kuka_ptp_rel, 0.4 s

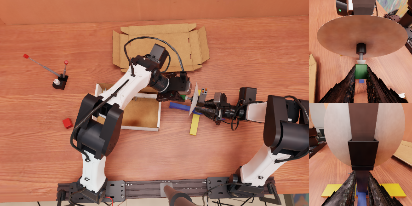R joints -12 112 37 0 -81 -72, 297 -145 65, 26 95 -15, 96 -27 -5, 20. L joints -29 121 91 -49 47 71, 323 -70 113, -24 -70 -67, -96 28 6, 19. Camera 38 30 885, 33 0 -95, -3 -100 -1

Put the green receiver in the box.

R: PTP_REL {A1 0.07, A2 -0.17, A3 -0.76, A4 2.24, A5 0.24, A6 1.97}
R: GRIP(9.1)
L: PTP_REL {A1 -0.01, A2 0.12, A3 0.14, A4 0.01, A5 0.02, A6 -0.01}
L: GRIP(0.0)
